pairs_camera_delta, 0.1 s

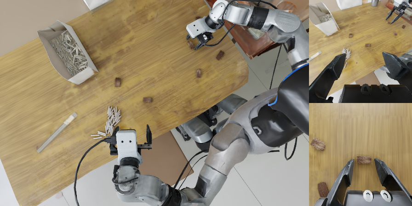R 147 -235 773, -44 39 81, -50 -85 15, 47. L -66 77 593, -1 -70 71, 100 -3 -2, 82. Camera 742, -1 -15 -99

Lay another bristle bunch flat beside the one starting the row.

R: position x=+0 y=-1 z=-8 rotation rx=+0.1 ry=+0.0 rz=+0.3 grip=+1 | L: position x=+0 y=+0 z=+0
